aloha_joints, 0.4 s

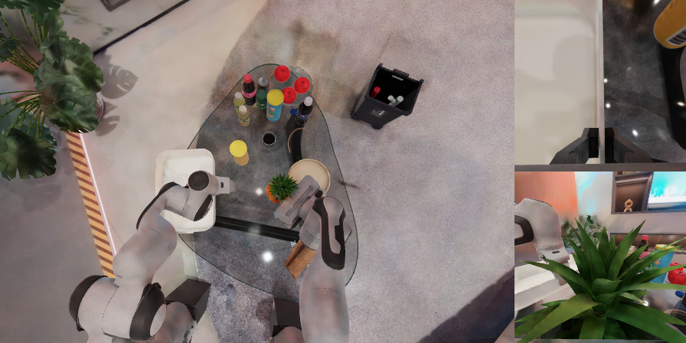R joints 14 20 -10 -123 106 125 -95, 612 -95 204, 46 80 -38, 86 -50 -1, 44. L joints 6 31 -10 -121 11 150 20, 572 197 61, 0 0 -100, 22 -98 0, 5. Camera 499 -32 1234, 16 5 -99, 19 -98 -2
[0.102, 0.535, -0.177, -2.110, 0.186, 2.624, 0.341, 0.06, 0.250, 0.352, -0.178, -2.151, 1.846, 2.185, -1.656, 0.57]

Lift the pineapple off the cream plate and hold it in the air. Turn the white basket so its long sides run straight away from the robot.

[0.120, 0.499, -0.201, -2.181, 0.211, 2.659, 0.430, 0.00, 0.269, 0.321, -0.163, -2.187, 1.875, 2.212, -1.674, 0.00]
